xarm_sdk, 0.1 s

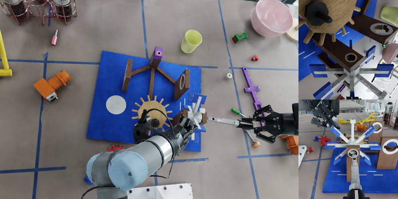R 307 -316 132, 15 85 -50, 99 -17 0, 29. L 289 -91 182, 39 -77 -51, 69 -12 71, 6. Camera 152 199 850, 32 -22 -92, -8 -98 20
right.set_servo_cartesian([307.4, -316.0, 132.4, -179.6, -59.9, 79.8])
right.set_gripper_position(279)
left.set_servo_cartesian([289.0, -91.3, 182.4, 125.5, 29.0, 46.0])
left.set_gripper_position(63)

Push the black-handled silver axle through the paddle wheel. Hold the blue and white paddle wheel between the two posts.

right.set_gripper_position(1)
left.set_servo_cartesian([288.9, -93.2, 181.1, 125.3, 29.2, 45.9])
left.set_gripper_position(0)
